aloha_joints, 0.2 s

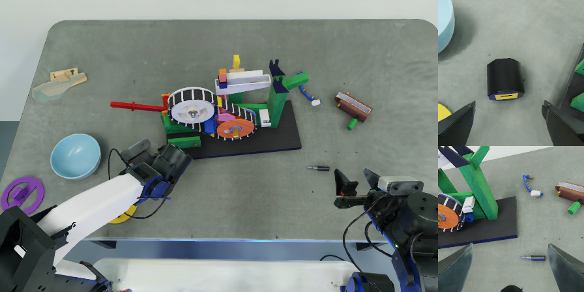R joints -4 26 31 -31 -17 10, 241 -267 202, 86 24 -45, 12 -95 -28, 69. L joints -37 88 49 -31 -42 -66, 317 217 66, 57 40 -72, 59 -80 2, 65. Camera -2 7 851, 43 2 -90, 2 -100 -1
[-0.645, 1.539, 0.853, -0.539, -0.741, -1.143, 0.74, -0.061, 0.458, 0.548, -0.533, -0.305, 0.170, 0.79]

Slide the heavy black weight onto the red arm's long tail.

[-0.624, 1.559, 0.838, -0.505, -0.757, -1.130, 0.75, -0.061, 0.458, 0.548, -0.533, -0.305, 0.170, 0.79]
